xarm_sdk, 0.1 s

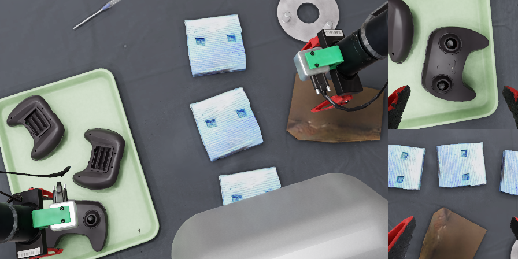R 364 -208 200, 1 51 -86, 100 -4 0, 89. L 276 301 114, -9 -29 -95, -99 14 5, 89. Camera 174 68 1002, 21 -7 -98, -31 -95 0
right.set_servo_cartesian([364.2, -207.9, 200.4, -179.7, -30.6, 87.8])
right.set_gripper_position(773)
left.set_servo_cartesian([276.4, 301.1, 113.6, 177.2, -17.2, -97.5])
left.set_gripper_position(771)

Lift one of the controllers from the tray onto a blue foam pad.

right.set_servo_cartesian([371.7, -208.2, 202.6, -180.2, -31.5, 89.2])
right.set_gripper_position(764)
left.set_servo_cartesian([289.7, 305.6, 93.2, 179.2, -19.4, -106.0])
left.set_gripper_position(765)
